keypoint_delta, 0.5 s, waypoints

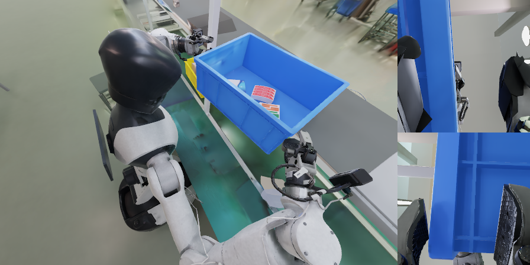R 289 352 200, 31 -6 95, 5 100 5, 42. L 54 325 635, 94 -10 -32, -10 -99 0, 44. Camera 1054, 0 85 52, 100 0 0

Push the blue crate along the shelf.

R502501499501496499501505500 L501503503503508502500499502
